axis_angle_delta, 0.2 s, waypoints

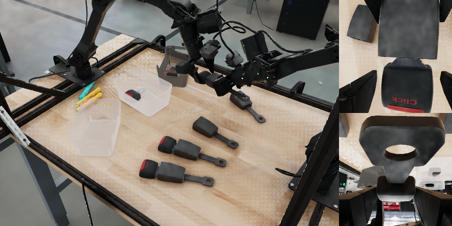R 126 -83 134, 17 77 -61, -98 21 0, 50. L 137 -17 130, 10 -39 -92, -97 18 -19, 61. Camera -647 -421 705, 62 44 -65, 58 -82 0

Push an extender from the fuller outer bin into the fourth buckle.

right gripper: 0.9
left position: 0.1 0.1 -0.2; rotation: 0.92 -0.08 0.39 0.5; gripper: 6.6
